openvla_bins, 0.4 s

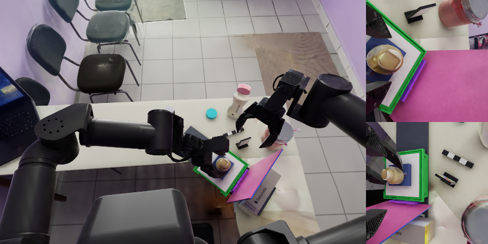R 230 58 761, -22 66 72, 77 57 -28, 84. L 153 165 854, 64 40 66, -10 89 -44, 72. Camera 919, 0 -45 -89

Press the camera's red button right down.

128 128 128 128 128 128 208 125 127 125 128 128 128 187
